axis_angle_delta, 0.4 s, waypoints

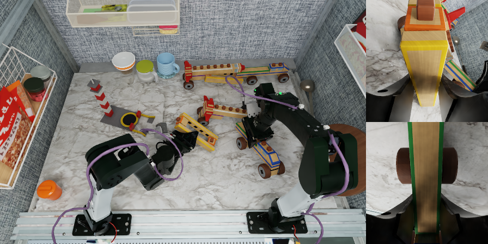R 276 -257 78, 10 14 -99, 28 -95 -11, 32. L 320 -19 81, 91 -41 -4, -21 -56 80, 32. Camera -117 3 859, 54 1 -84, -1 -100 -2

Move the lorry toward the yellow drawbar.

right position: 0.2 2.4 1.5; rotation: 0.26 -0.35 0.90 25.7; gripper: 0.0
left position: 0.0 0.0 0.0; gripper: 0.0
